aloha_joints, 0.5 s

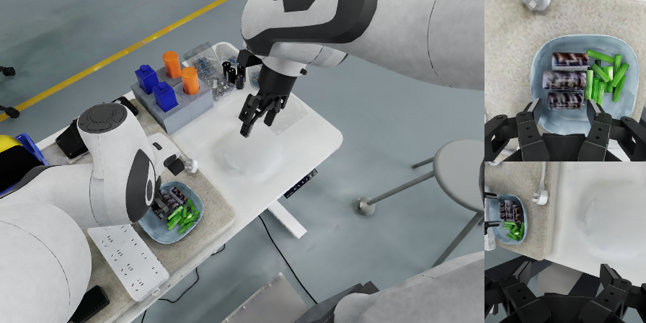R joints -12 -3 -2 -130 25 114 -83, 466 -286 201, -8 41 -91, 16 -89 -42, 85. L joints -17 13 -11 -127 4 140 5, 487 -7 99, 0 0 -100, -99 -16 0, 57. Camera 143 0 781, 40 -30 -86, -59 -80 1
[-0.296, 0.236, -0.185, -2.212, 0.072, 2.443, 0.092, 0.67, -0.216, -0.044, -0.035, -2.270, 0.432, 1.991, -1.443, 1.00]

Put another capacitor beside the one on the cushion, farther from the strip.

[-0.298, 0.254, -0.182, -2.220, 0.078, 2.469, 0.083, 0.67, -0.216, -0.044, -0.035, -2.270, 0.432, 1.991, -1.443, 1.00]
